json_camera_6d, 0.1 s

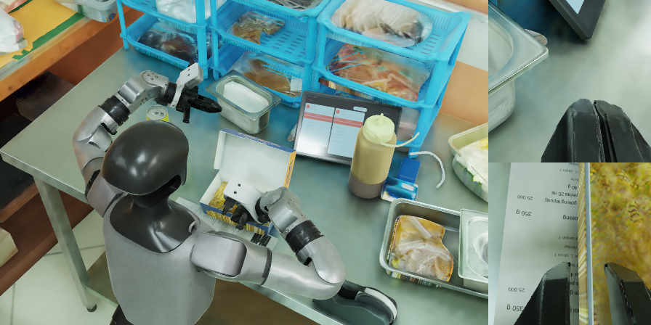R -19 118 1346, -56 22 80, 41 -77 49, 13. L -63 -128 1433, 90 28 32, 1 73 -68, 0. Camera 1119, 0 -68 -74
{"right": {"position": [-0.019, 0.118, 1.346], "rotation": [-0.724, -0.601, -0.340, 0.407, -0.769, 0.492], "gripper": 0.013}, "left": {"position": [-0.063, -0.128, 1.433], "rotation": [0.428, -0.622, -0.656, 0.012, 0.729, -0.684], "gripper": 0.000}}

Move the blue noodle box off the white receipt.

{"right": {"position": [-0.021, 0.120, 1.350], "rotation": [-0.732, -0.593, -0.336, 0.402, -0.774, 0.490], "gripper": 0.010}, "left": {"position": [-0.063, -0.129, 1.433], "rotation": [0.428, -0.622, -0.656, 0.013, 0.729, -0.684], "gripper": 0.000}}
